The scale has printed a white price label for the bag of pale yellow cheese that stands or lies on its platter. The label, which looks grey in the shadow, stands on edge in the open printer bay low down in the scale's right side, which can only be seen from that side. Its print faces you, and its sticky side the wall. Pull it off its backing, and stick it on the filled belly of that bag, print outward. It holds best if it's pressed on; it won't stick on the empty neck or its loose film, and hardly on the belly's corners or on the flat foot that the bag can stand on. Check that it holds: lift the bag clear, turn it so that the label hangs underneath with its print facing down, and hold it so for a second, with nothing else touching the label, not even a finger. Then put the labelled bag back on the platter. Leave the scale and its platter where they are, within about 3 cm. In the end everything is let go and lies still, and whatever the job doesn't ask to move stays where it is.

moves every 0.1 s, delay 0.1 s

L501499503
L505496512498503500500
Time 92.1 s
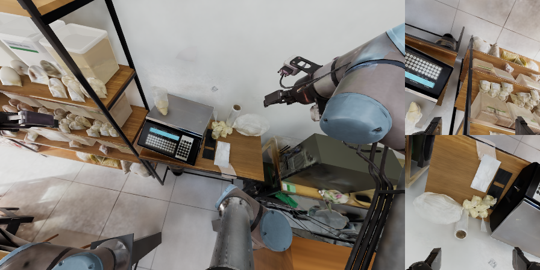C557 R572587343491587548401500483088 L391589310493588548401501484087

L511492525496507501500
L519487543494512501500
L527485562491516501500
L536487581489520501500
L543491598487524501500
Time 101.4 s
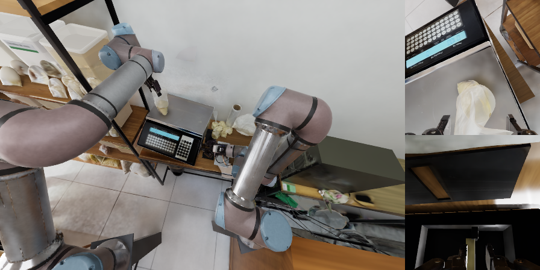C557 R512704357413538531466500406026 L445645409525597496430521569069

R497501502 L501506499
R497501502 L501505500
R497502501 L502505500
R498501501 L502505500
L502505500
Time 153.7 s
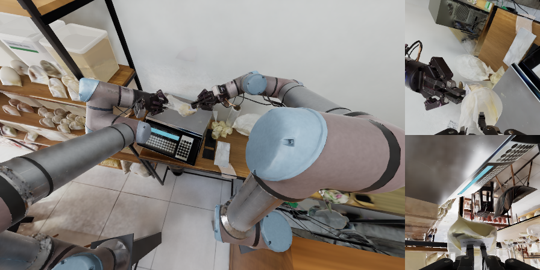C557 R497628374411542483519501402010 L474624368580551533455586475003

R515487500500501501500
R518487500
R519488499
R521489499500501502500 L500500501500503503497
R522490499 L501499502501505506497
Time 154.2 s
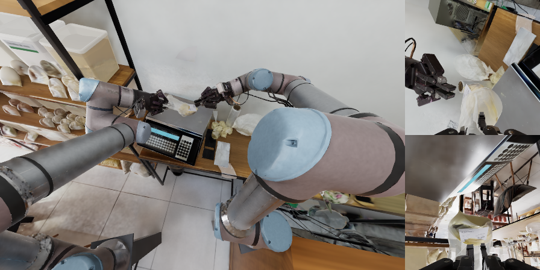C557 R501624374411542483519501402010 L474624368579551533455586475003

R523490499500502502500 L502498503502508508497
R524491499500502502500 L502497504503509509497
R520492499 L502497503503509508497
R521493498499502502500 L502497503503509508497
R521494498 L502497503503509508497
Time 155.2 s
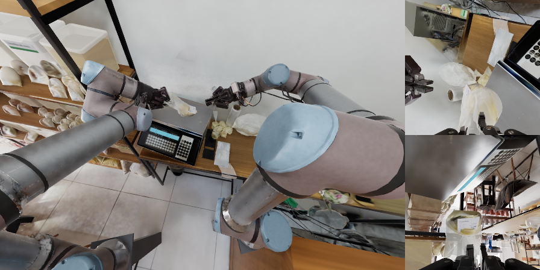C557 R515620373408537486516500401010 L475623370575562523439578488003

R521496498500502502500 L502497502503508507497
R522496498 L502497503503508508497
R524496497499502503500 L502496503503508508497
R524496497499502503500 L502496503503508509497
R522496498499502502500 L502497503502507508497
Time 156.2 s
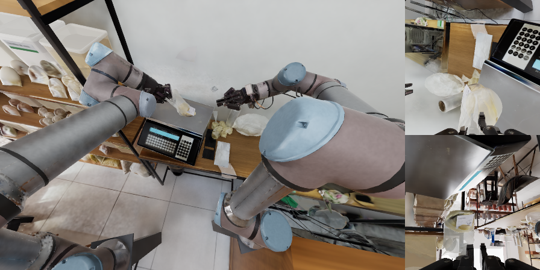C557 R528618371406533489512500401010 L476621372567573516426567503003

R522497498499502503500 L502499503502508507497
R516498499 L503498505503511511497
R510499499 L503497507505515515497
R506499500 L503496508506519519497
R503500500 L504495509507521521497
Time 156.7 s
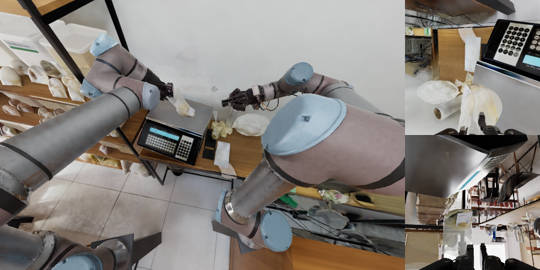C557 R533618371405531490511499401010 L476621373561578512421560512003

L504494510507523523497
L504494510508524523497
L503494510508524524497
L503494511508524524497
L503494510509523523497
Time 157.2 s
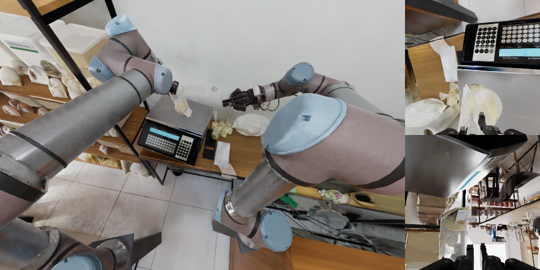C557 R534618371405530490510499401010 L477619377542590507415537538003

L503494510510522523497
L503494510512520522497
L503495510514518522497
L503495509517516521497
L503495509519514520497
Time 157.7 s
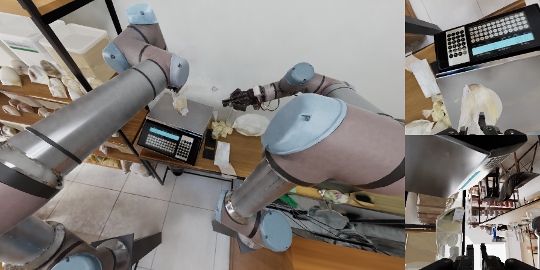C557 R534618371405530490510499401010 L478617380522597511420512559003

L503494508522512519497
L502495507524511518497
L502495506527509517497
L502495506529508516497
L502495505530508515497
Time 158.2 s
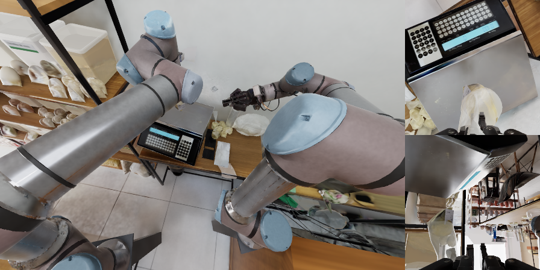C557 R534618371405530490510500401010 L479616382506595532429481567003

L502495505530507514497
L502495504530507514497
L502495504530507514497
L502495504531507514497
L501494504531507514497
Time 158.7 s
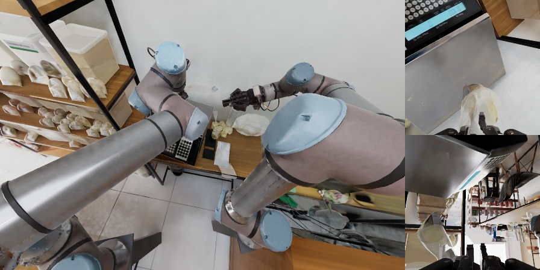C557 R534618371405530490510499401010 L479615385496580560439451562003

L501494503531507514497
L501494503531507514497
L501494502530507514497
L501496502530506514497
L501496502530506514497
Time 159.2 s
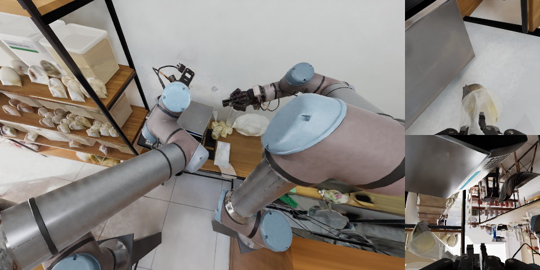C557 R534618371405530490510499401010 L480613386492555583452425545003

L501497502530506514497
L501498501523505511497
L500498501522504511497
L500499500521504510497
L501499501519504509497
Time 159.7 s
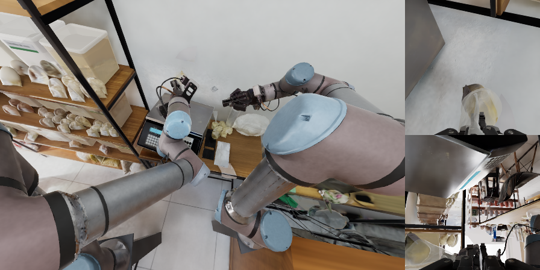C557 R534618371405530490510499401010 L481611387492529596464410524003

L501499501520504510497
L501499501521504510497
L502498501519504509497
L502497501520504510497
L502497502521505510497
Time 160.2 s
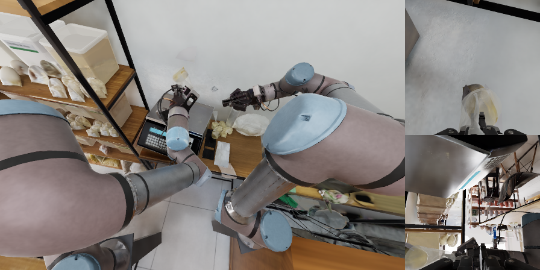C557 R534618371405530490510499401010 L481610388495507600474404506003

L501497502519504509497
L501497502521505510497
L501497502522505510497
L501498502520504509497
L501498501515503507497
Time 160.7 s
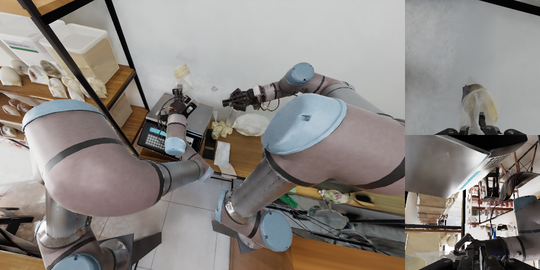C557 R534618371405530490510499401010 L482609389500486599483402486003

L500499500510502505497
L500500500505501503497
L500500500503500502497
hold
hold
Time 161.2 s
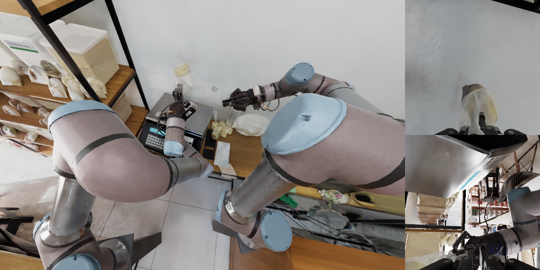C557 R534618371405530490510499401010 L482609389503475597488404476003

hold
hold
hold
hold
hold
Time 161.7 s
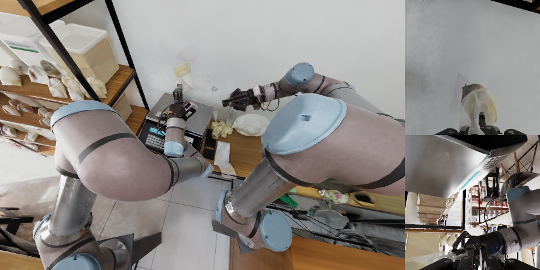C557 R534618371405530490510499401010 L482609389503475597488404475003

hold
hold
hold
hold
hold
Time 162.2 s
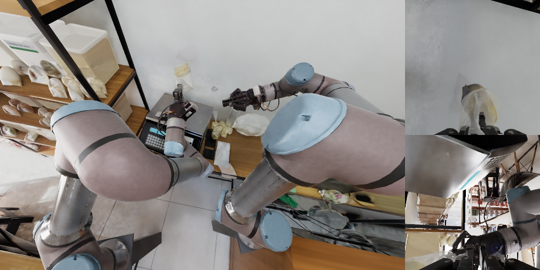C557 R534618371405530490510499401010 L482609389503475597488404475003

hold
R500500500500500500540 L497504502492499497497
R500500500500500500540 L493508505485498494497
R500500500500500500540 L490511508478497491497
R500500500500500500540 L489513509474496489497
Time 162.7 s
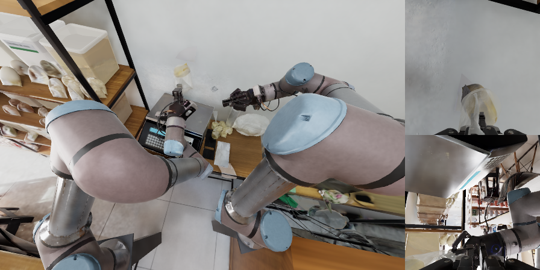C557 R534618371405530490510499401015 L481610390502480598486403480003

R500500500500500500540 L487515509472496488497
R500500500500500500540 L486516509471495488497
R500500500500500500538 L485516509470495488497
R500500500500500500537 L485517509470495488497
R500500500500500500531 L485517509469495488497
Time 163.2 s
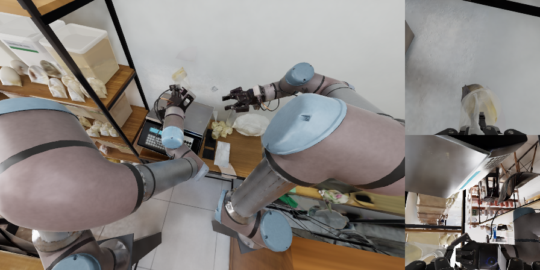C557 R534618371405530490510499401063 L478614393497509600475403508003

R500500500500500500518 L485517509469495488497
R500500500500500500505 L485517509469495488497
L485516509469494488497
L485515508470494487497
L485515508470494487497
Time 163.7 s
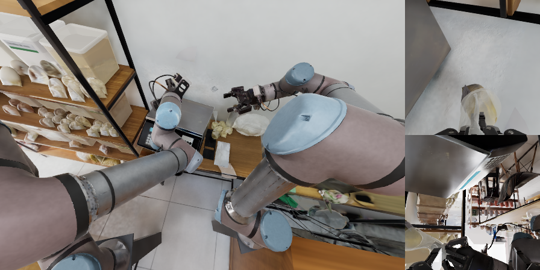C557 R534618371405530490510499401087 L474619396496541591463414537003

L485514508470495487497
L486514508470495487497
L486514508469495488497
L486513508469495488497
L487513508469495488497
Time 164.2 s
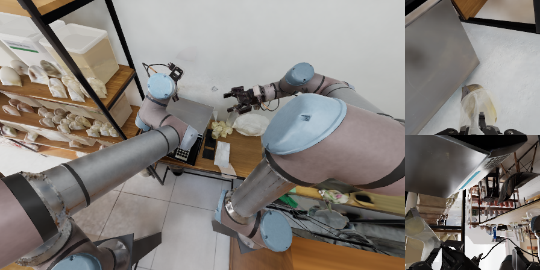C557 R534618371405530490510499401087 L470624399498568573451435559002

L487514508469495488497
L487515508469495487497
L487514508469495487497
L487514508470495487497
L487514508470495487497
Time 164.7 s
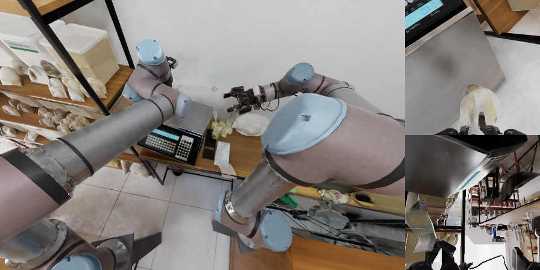C557 R534618371405530490510499401087 L466628401504588548442463573002

L487514508470495488497
L487514508469495488497
L488513508469495488497
L488513508469495488497
L489514507473495489497
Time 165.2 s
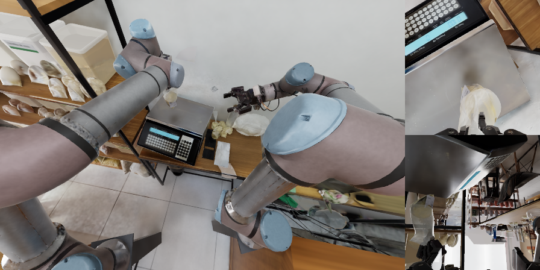C557 R534618371405530490510499401087 L462632404514597518435495576002

L491516506478496491497
L493516505482497492497
L494516505486498494497
L496516504490498495497
L497515503493499497497
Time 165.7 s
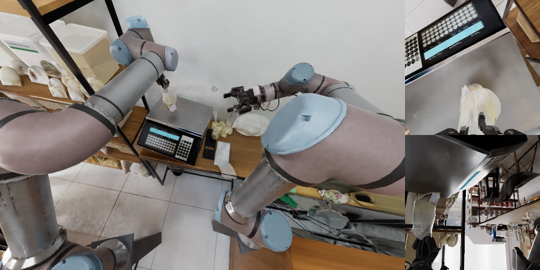C557 R534618371405530490510499401087 L459637405522597497433518572002

L498514502495499498497
L499513502497499499497
L500512501
L500511501498500499497
L500510501
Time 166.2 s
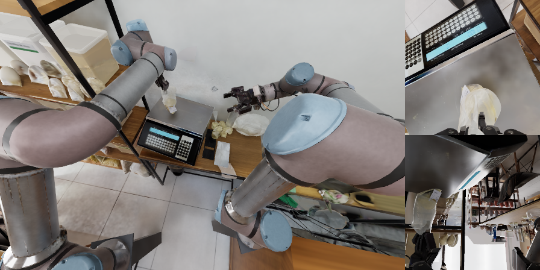C557 R534618371405530490510499401087 L459640406524597492433523570002

L500510501
L500509501
L500508501
L500508501
L500508501499500499497
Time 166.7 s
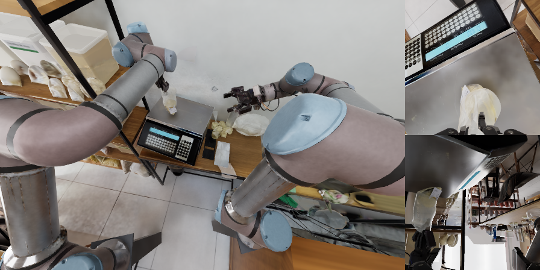C557 R534618371405530490510499401087 L459642406525596491433524570002

L500508501
L500507501
L500507501
L500506500
L500507500
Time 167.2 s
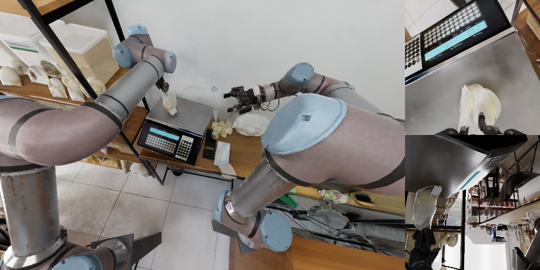C557 R534618371405530490510499401087 L459644406525596490433525570002

L500507500499500500497
L500506501
L500506501
L500506501499500499497
L500505501
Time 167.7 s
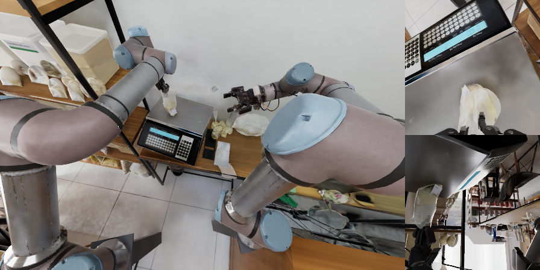C557 R534618371405530490510499401087 L458646406525596490433525570002

L500504501
L500503501
L500502501
L500502501
hold
hold
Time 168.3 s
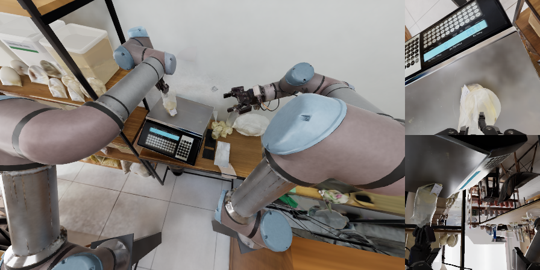C557 R534618371405530490510499401087 L458646406526596489433526570002

hold
hold
hold
L500499500500500500540
L500499500500500500540
L499497500500500500540
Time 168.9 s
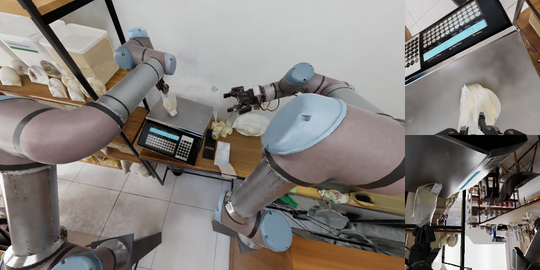C557 R534618371405530490510499401087 L458647406526596489433526570002

L499495500499500500540
L496486501499500501540
L494478501499500501540
L490467503500500500540
L488458504500500500540
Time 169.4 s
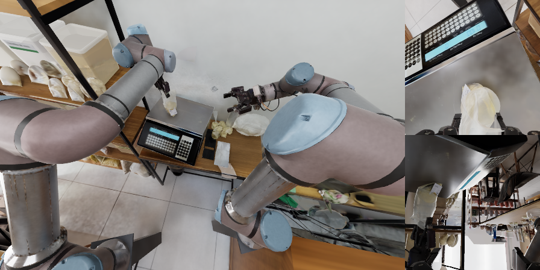C557 R534618371405530490510499401087 L458644407526596489433526569048

L486450501500500500533
L485443497500500500519
L483435488500500500506
L482429481500500500505
L486442482
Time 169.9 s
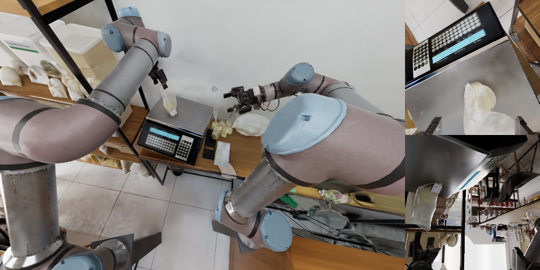C557 R534618371405530490510499401087 L454629407526596489433526569087

L490457486
L494475491
L497486495
L498492497
L499495498
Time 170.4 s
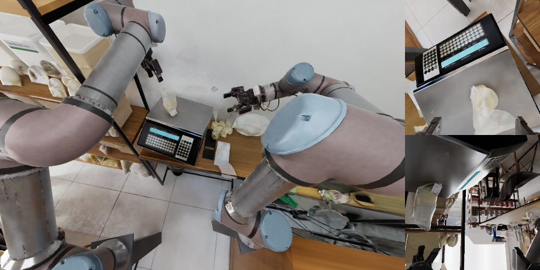C557 R534618371405530490510499401087 L451617403526596489433526569087

L499497499
hold
hold
hold
hold
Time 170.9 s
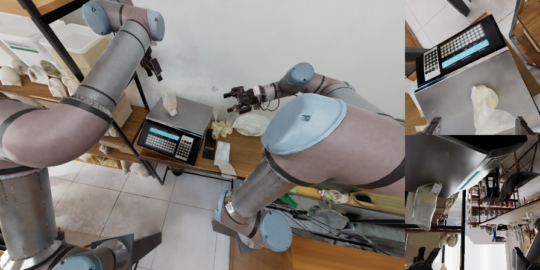C557 R534618371405530490510499401087 L451616403526596489433526570087

hold
hold
hold
hold
hold
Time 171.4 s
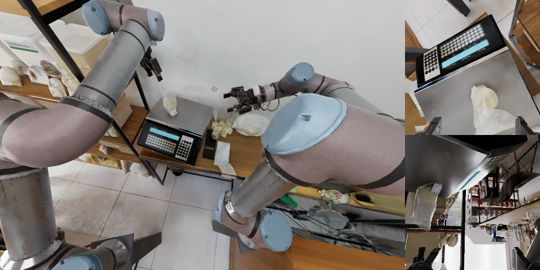C557 R534618371405530490510499401087 L451616403526596489433526570087

hold
hold
hold
hold
hold
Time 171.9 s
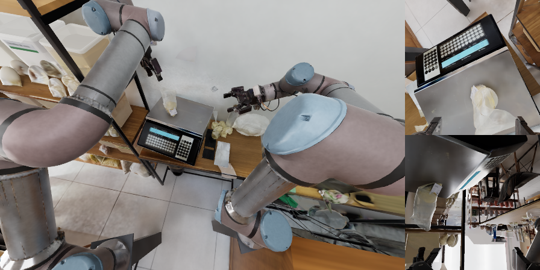C557 R534618371405530490510499401087 L451616403526596489433526570087

done
